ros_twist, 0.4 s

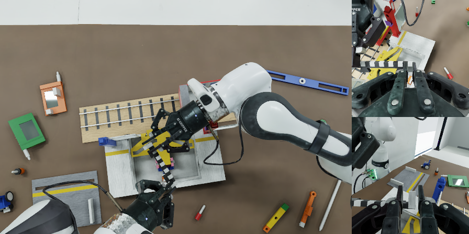R 475 75 228, -54 82 -18, 82 56 9, 24. L 366 23 219, 39 -49 -78, -83 -55 -7, 11. Camera 454 15 873, 15 -1 -99, 0 -100 1

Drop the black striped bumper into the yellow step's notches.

right_twist: {linear: {x: 0.054, y: -0.087, z: 0.019}, angular: {x: -0.02, y: 0.00, z: -0.02}}
right_gripper: {position: 0.023}
left_twist: {linear: {x: 0.002, y: 0.000, z: 0.002}, angular: {x: 0.00, y: 0.00, z: 0.00}}
left_gripper: {position: 0.000}
